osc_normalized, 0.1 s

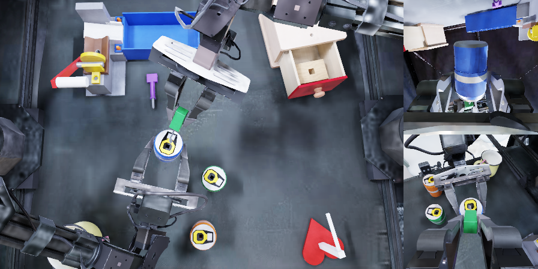R 13 38 239, -56 37 -74, 45 89 10, 17. L -22 67 148, 97 -24 -7, 24 96 14, 51. Camera -108 3 744, 18 0 -98, -2 -100 0

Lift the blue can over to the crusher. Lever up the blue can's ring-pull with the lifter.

[0.007, -0.003, 0.013, -0.041, 0.026, -0.058, 1.00, 0.089, -0.004, 0.034, 0.044, -0.036, 0.048, 0.68]
